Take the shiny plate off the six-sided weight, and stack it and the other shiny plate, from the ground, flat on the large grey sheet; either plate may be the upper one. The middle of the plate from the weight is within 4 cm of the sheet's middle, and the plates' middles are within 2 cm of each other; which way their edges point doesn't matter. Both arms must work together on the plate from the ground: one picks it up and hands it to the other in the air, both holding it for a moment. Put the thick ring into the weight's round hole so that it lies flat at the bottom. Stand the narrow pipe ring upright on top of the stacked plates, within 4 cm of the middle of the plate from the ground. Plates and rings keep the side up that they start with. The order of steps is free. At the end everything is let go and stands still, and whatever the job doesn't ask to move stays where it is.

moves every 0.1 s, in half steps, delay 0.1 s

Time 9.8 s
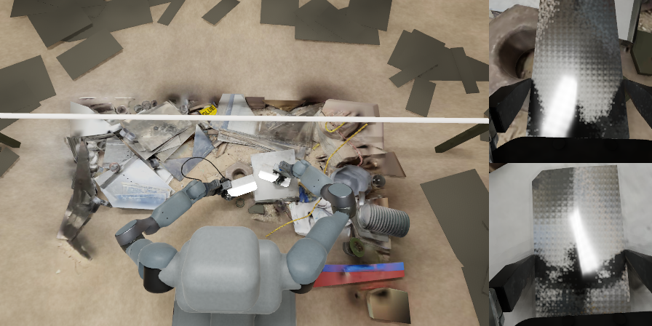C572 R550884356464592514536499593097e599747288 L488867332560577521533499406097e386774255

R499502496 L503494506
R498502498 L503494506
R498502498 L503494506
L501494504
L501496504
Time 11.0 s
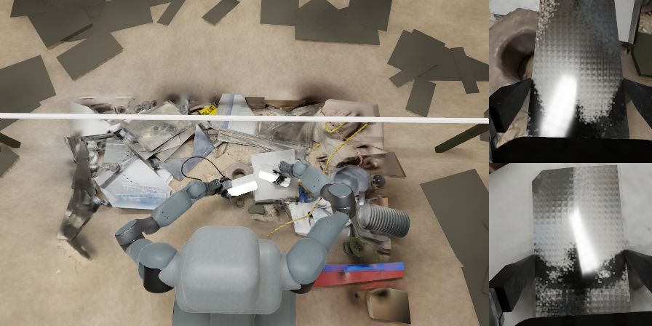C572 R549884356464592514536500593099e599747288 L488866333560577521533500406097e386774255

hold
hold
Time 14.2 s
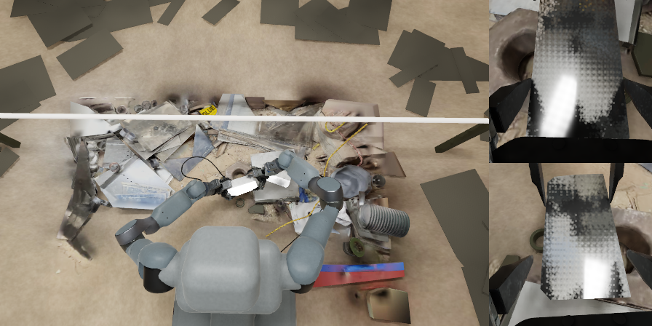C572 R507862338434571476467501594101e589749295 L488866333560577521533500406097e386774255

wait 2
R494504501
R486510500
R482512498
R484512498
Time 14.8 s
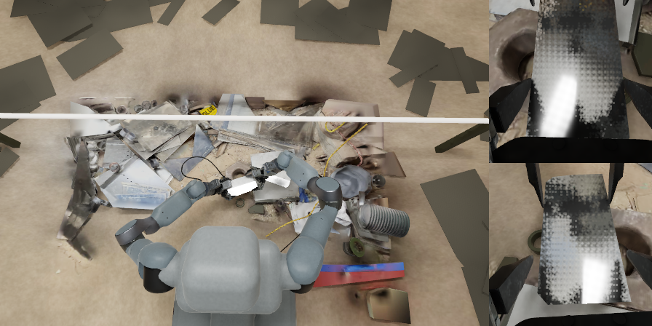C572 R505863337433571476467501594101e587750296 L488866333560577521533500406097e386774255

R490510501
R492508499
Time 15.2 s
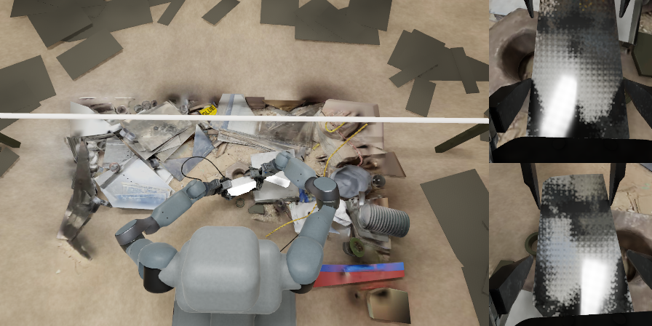C572 R503864337434571476467501594101e586751296 L488866333560577521533500406097e386774255

R492508497
R492508497
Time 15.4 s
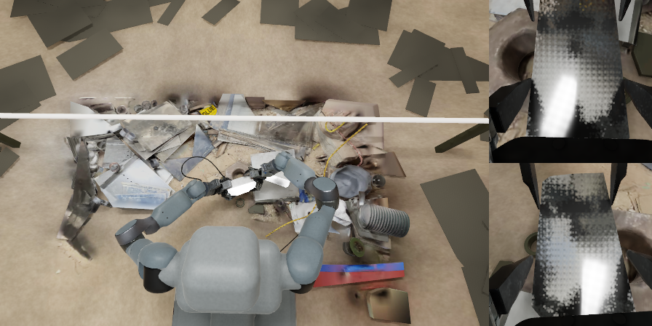C572 R503865337434571476467501594101e585752296 L488866333560577521533500406097e386774255

R493508495
R496506498
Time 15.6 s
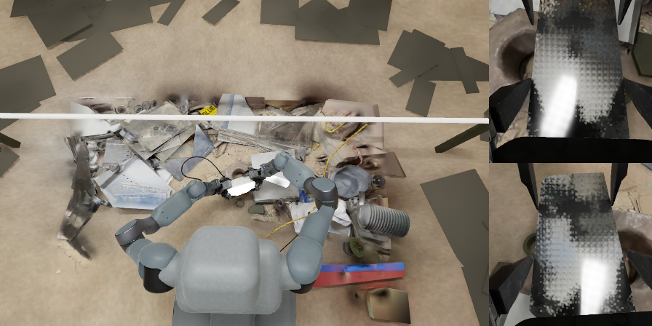C572 R502866337433571476467501594101e585752296 L488866333560577521533500406097e386774255

R498502498
hold
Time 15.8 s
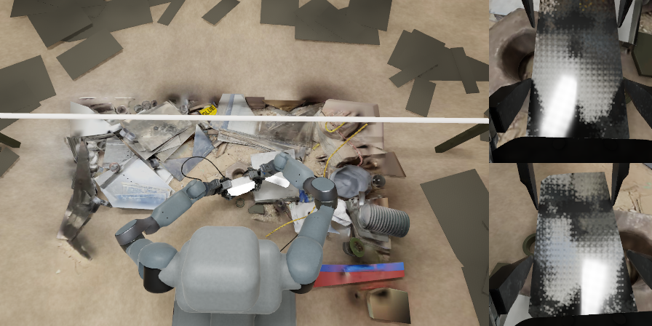C572 R502866337434571476467501594101e584752296 L488866333560577521533500406097e386774255

hold
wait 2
R500500500500502500460
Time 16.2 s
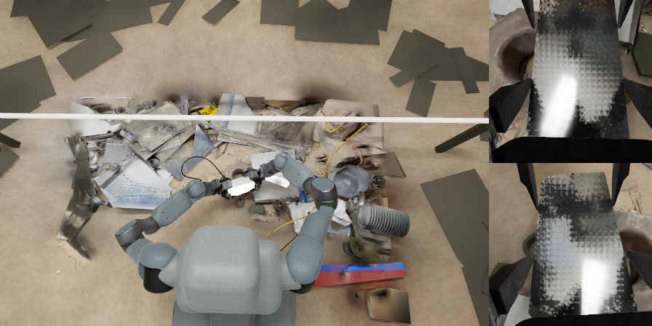C572 R501866337434571476467501594101e584752296 L488866333560577521533500406097e386774255

R500500500500502500460
R500500500500500500460
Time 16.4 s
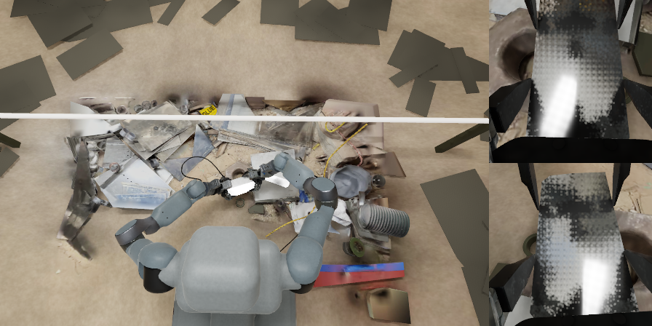C572 R501866337433571476467501594097e585752296 L488866333560577521533500406097e386774255

R500502500500500500460
R500502500500500500460
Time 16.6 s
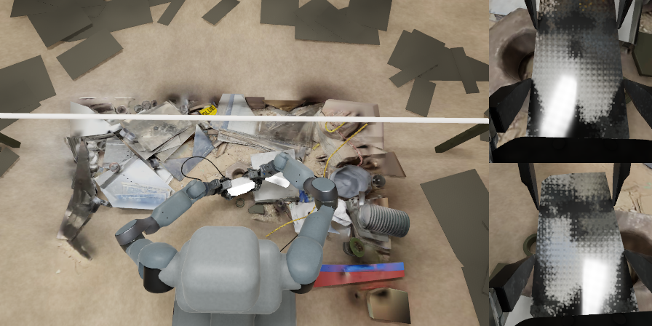C572 R501866337433571476467501594097e585752296 L488866333560577521533500406097e386774255

hold
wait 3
L500500498500500498514
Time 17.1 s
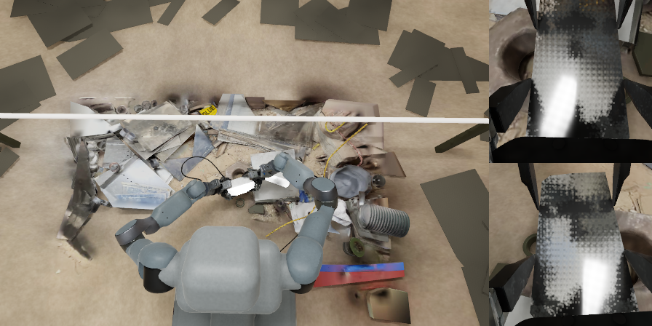C572 R501866337433571476467501594097e585752296 L488866333560577521533500406097e386774255

L500500498500500498505
hold
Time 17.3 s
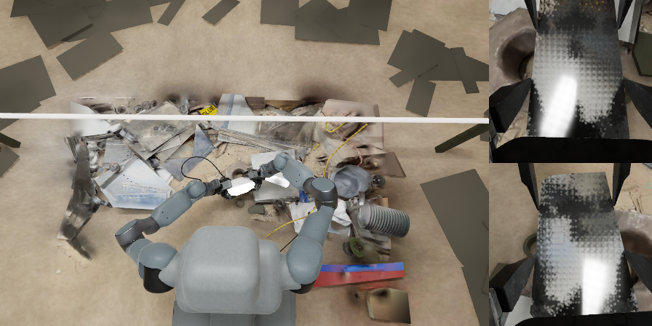C572 R502867336434571476467501595097e585752296 L488866333561576521533500406099e386774255

R498496502 L498502498
R498496502 L498502498
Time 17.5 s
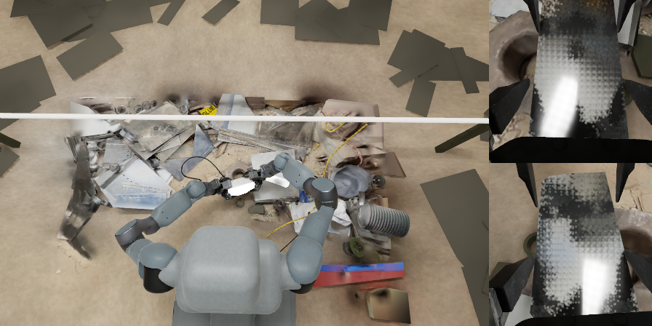C572 R502867336434571476467501595097e585752296 L488866333561576521533500406100e386774255

R498496502 L498502498
R498496502 L496502500
R498496504 L483484494
R500496504 L471466488
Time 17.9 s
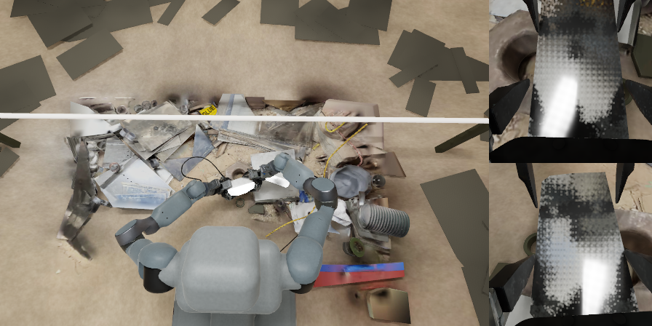C572 R502867336434571476467501594097e585752296 L488865332561576521533500406101e385773255

R523498509500510500490 L479468477501510510500
R546500516500518498490 L496478465499518520500
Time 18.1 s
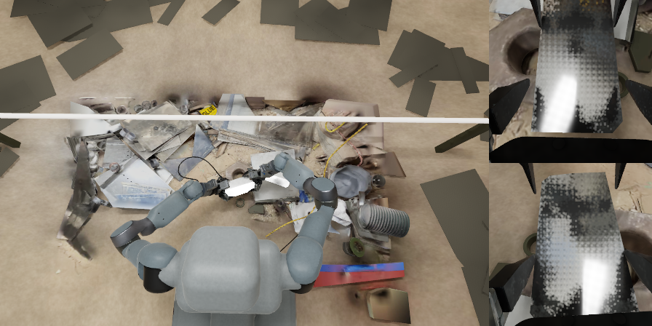C572 R502866337433571477468501595097e585752296 L484863331560578521532501405101e382771254

R570504519500524498490 L514488466499520520500
R569504515500524500490 L520496472500520518500
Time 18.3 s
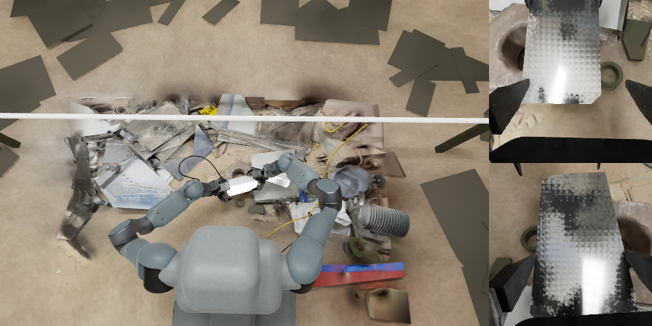C572 R509866340432571484477500597097e591751293 L484861327553583516524503403101e382769257

R569506513500524500490 L519504474498518516500
R567504514500524498490 L521502476498516514500
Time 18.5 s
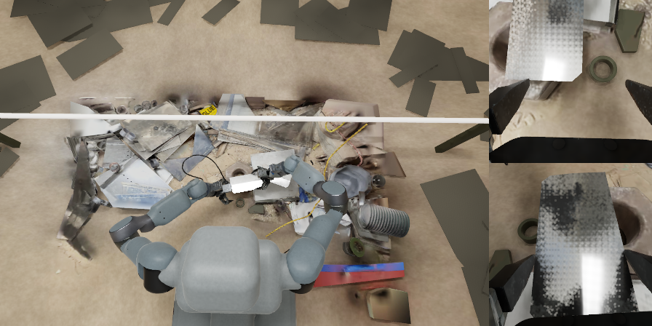C572 R515866341431572488484500599097e594750290 L485861325550586513520503402101e382769259

R568504517500526498490 L517506476498516516500
R568502517500526500490e539502461 L519504474498518516500
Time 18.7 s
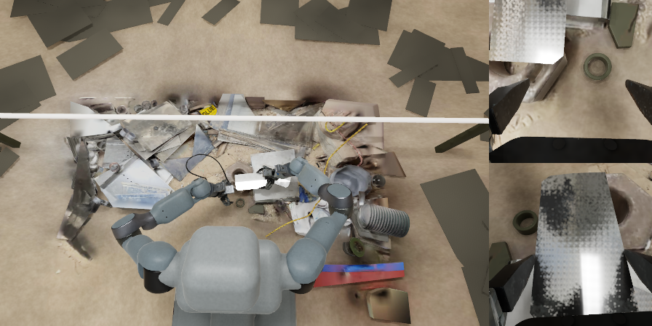C572 R522867344431572495493500600097e599749287 L486862323545589510514504401101e384769262

R571504515498526500490e536504458 L521504474500518516500
R568504517498526500490 L519504476500516516500
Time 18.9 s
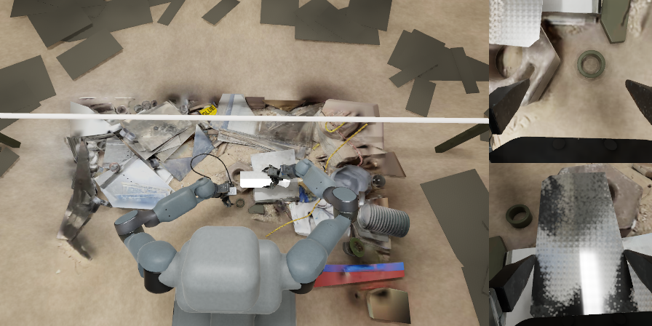C572 R529867346431572501502500600097e602749284 L487863320540591507508504400101e386769266

R568504519500524498490 L519504474498516516500
R570506517500524498490 L517506476499520510500
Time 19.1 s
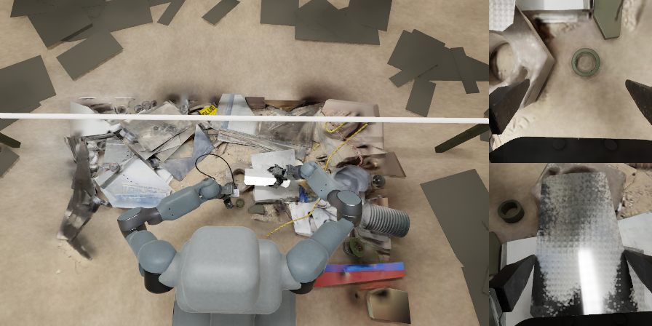C572 R538867348432573509513500599097e606748280 L490863317535594503500503400101e388769270

R543506507500516500490 L508506487499512506500e513496524
R516506498 L503502494499502510500e533556446
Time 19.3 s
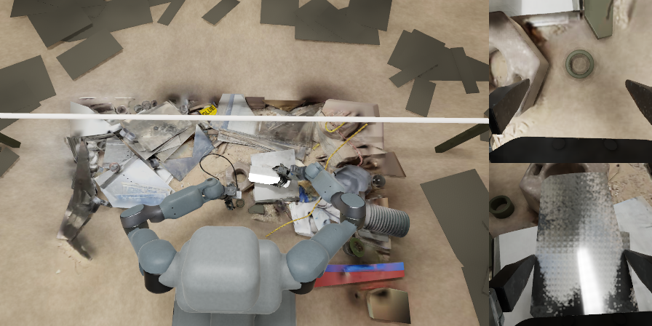C572 R542867350433573513518500598097e608748278 L490864316533594502496503400101e390769271

R528504505500510500490 L505504491500504514500
R555504515500520500490 L514506471496504516500e593598403
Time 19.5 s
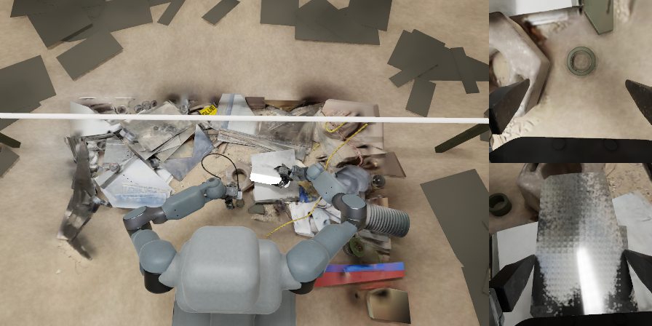C572 R543867350433573514520500598097e608748277 L490864316529596503491505401101e394774267

R565528514500522498490 L512514465494506515500e570556454
R548544506498516498490 L519514474495508511500
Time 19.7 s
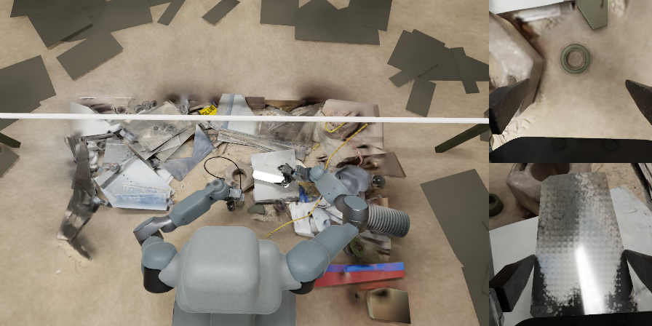C572 R549868352434573519528499596097e609748276 L491865313523597501489503401101e402783259

R530544502498510498490 L510516483499510512500
R526534505500508500490 L510514487499510510500
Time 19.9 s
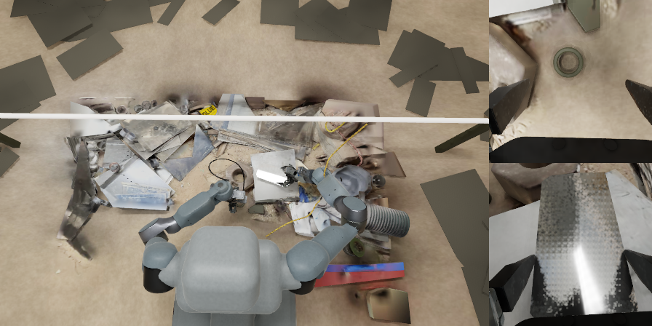C572 R553872353436573522532500595097e608750275 L492866311519598499486502401101e406785258

R520524504500506500490e489522493 L509508489499506506500
R510524497 L504512497
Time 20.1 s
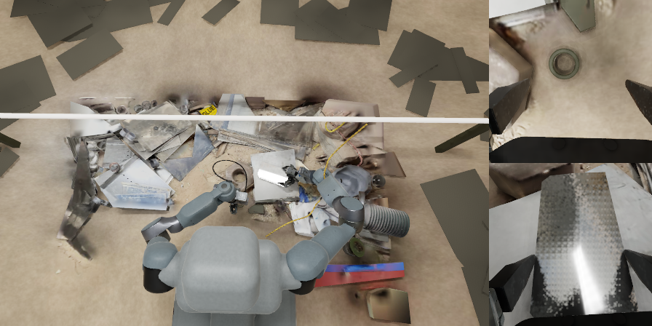C572 R555875354436573524534499594097e607752275 L493867310516599498483501401101e408785259

R502522498 L503518494
R500522498 L500520498
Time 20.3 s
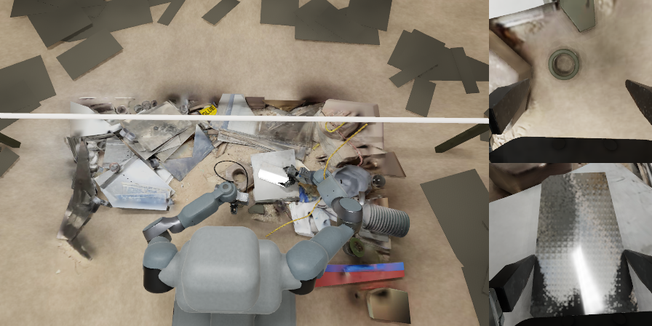C572 R556877354437573524535500594097e606754275 L493869309515599498482501402101e409786259

R502520496 L502516498498502502500e518512486
R502518496 L504514499e522512485
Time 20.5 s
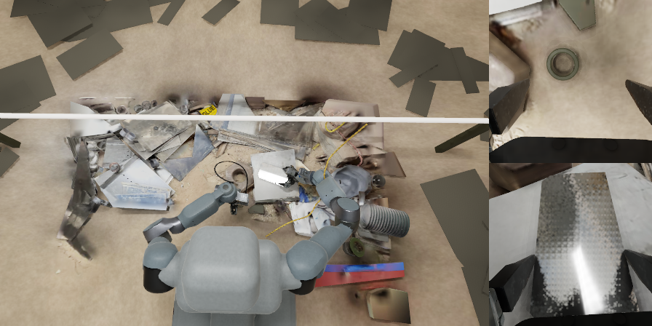C572 R556879354437573524535499594097e604756275 L493871310514599498481501402101e410787258

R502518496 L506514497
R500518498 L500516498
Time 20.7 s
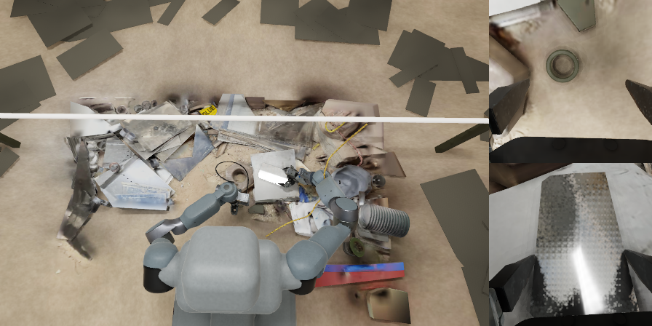C572 R556880354437574524535500594097e603757276 L494872309514599497481500402101e412787257

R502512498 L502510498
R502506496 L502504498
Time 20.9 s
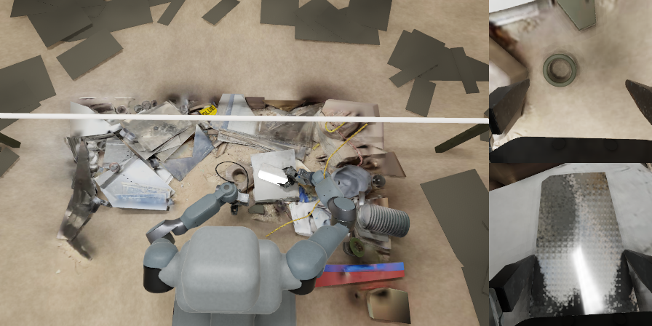C572 R556882354437574524535500594097e602758276 L493873309514599497481500402101e412788256

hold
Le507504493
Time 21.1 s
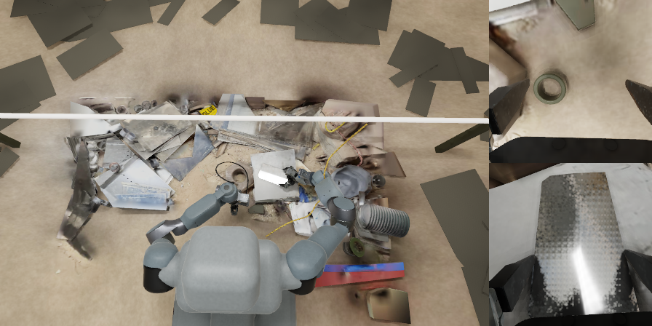C572 R556882354437574524535500594097e601758276 L493873309514599497482500402101e412788256

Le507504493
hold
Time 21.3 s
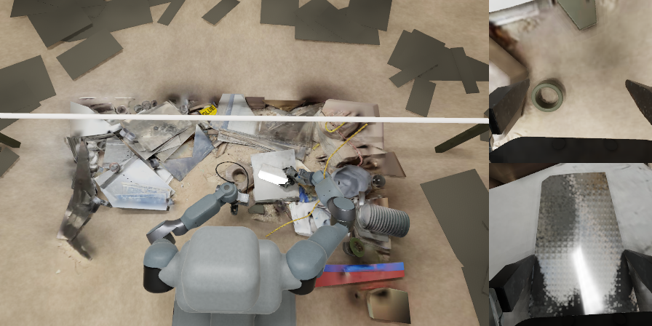C572 R556882353437574524535500594097e601758276 L494873309514599497481500402101e413788256

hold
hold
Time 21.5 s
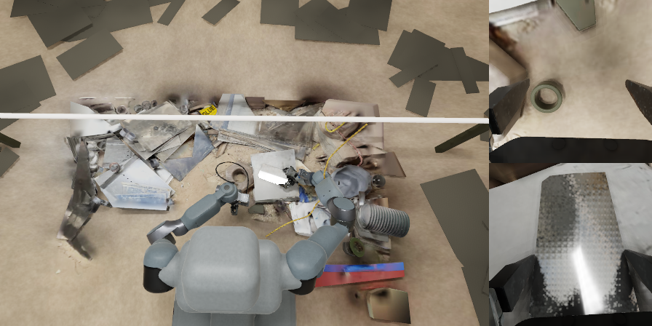C572 R556882353437574524535500594097e601758276 L494873309514599497481500402101e413788255

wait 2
R500500500500500500514 L498502504500500500460
R500500500500500500505 L493502505500500500460
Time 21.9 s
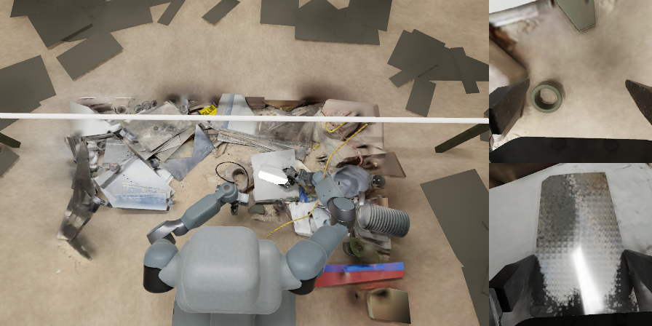C572 R556882353437573524535500594097e601758276 L494873309514599497481500402096e413788255

R500500500500500500505 L489502507500500500460
L487502508500500500460
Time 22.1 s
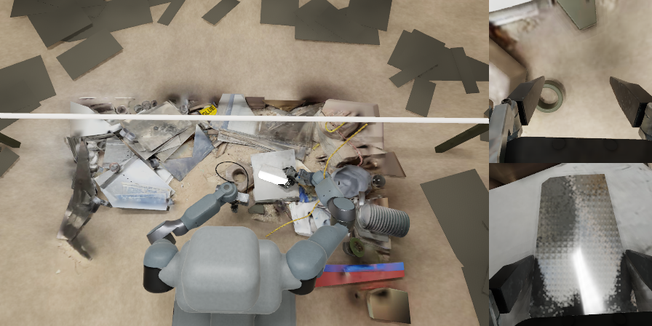C572 R556882353436573524535500594100e601758276 L493873309514599497481500402066e413788255

L484502512502500500470
L484502516502500500482e501502492
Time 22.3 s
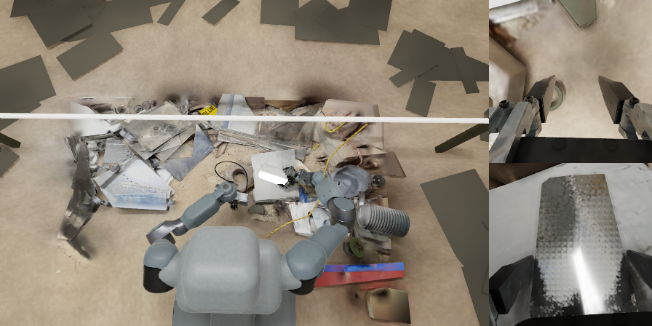C572 R556882353436573524535500594101e601758276 L492874310514599497481500402042e412788255

R500474498 L482500516500500500494e501502492
R500448498 L482502512
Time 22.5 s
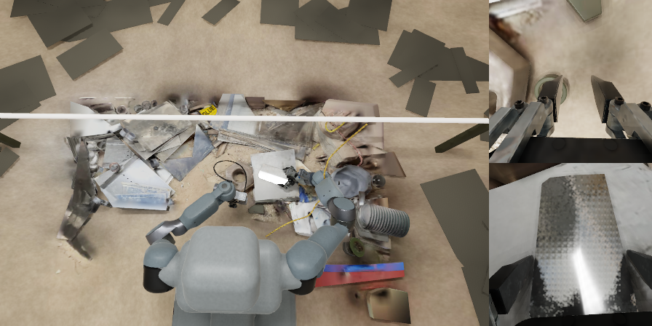C572 R556881353437573524535500594101e603757276 L491874312514599498481500402031e412788255

R500436486498514498500 L480502514
R490440468494526497500 L476504515
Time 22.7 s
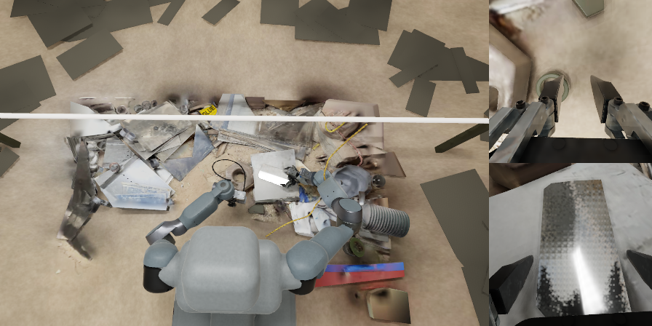C572 R558876353438574526538500592101e608753273 L489874313514599497481500402030e412788255

R483460445490532497500 L473504521
R475478442490532497500 L473504523
